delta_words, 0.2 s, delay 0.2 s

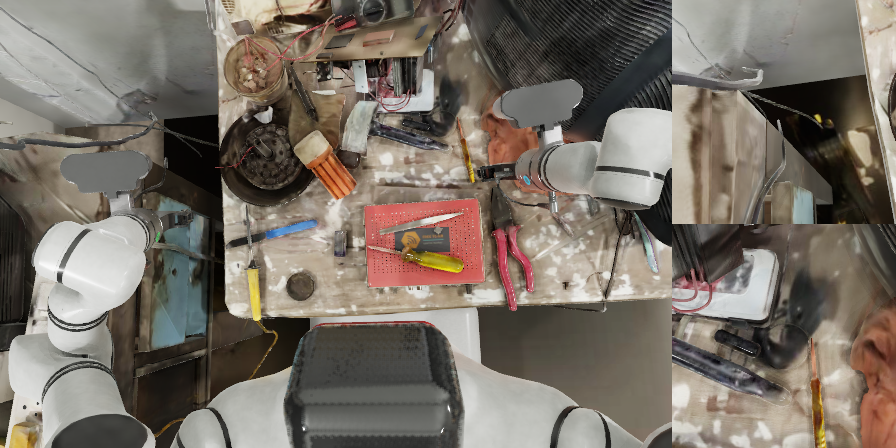R 170 762 180, -16 96 23, 98 13 16, 29. L -375 704 106, -26 93 26, 97 26 3, 52. Camera 855, -13 98 12, 99 13 0

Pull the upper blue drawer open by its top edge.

R left 27 down 20 away 23 tipnear 13 ccw 2 tipright 10 close 1 L left 25 down 40 near 70 tipnear 11 ccw 6 tipleft 14 close 7
